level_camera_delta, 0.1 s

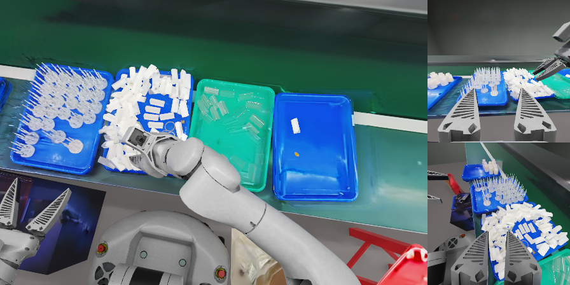R -192 808 173, -51 82 25, 44 0 90, 50. L -417 775 66, 18 37 91, 98 -1 -19, 119. Camera 947, 1 97 23, 100 -1 0

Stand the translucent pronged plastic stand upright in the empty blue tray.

R427497500500492500506
